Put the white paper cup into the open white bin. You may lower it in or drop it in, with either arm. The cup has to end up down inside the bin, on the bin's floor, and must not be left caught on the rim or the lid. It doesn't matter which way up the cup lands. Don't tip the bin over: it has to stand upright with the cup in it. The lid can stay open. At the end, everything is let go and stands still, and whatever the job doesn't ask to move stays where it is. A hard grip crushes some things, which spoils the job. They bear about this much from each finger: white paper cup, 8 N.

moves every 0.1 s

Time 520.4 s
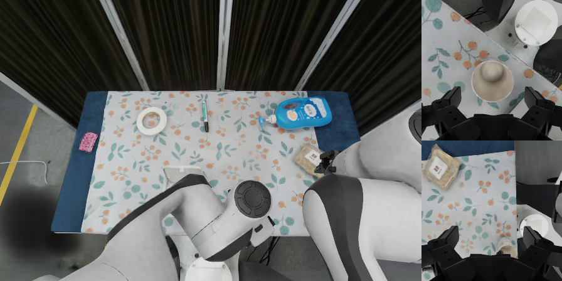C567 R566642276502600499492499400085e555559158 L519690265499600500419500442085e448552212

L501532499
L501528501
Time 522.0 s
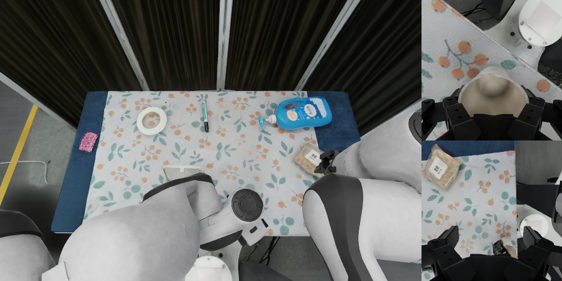C567 R566642276502600499492499400085e555559158 L519707265500600500419500442066e456557230

hold
hold
L500493500
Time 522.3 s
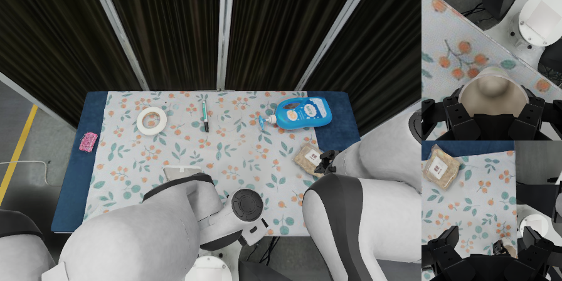C567 R566642276502600499492499400085e555559158 L519707265500600500419500442066e456557229

L500486500
L498470501500504500500
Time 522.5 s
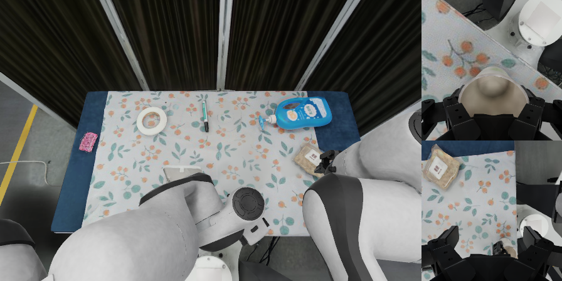C567 R566642276502600499492499400085e555559158 L519703265500600500418500443066e454555226

L496459501500508500500
L491449502500511500500
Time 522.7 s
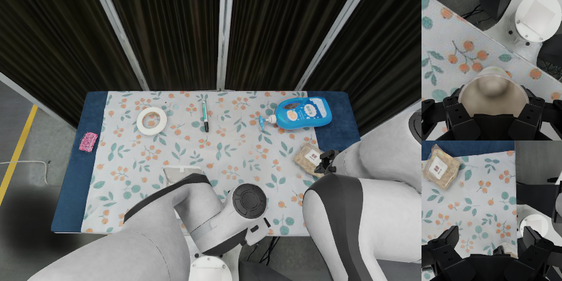C567 R566642276502600499492499400085e555559158 L518694266500600501414500449066e450553216

L488445503500514500500
L482446506499515500500
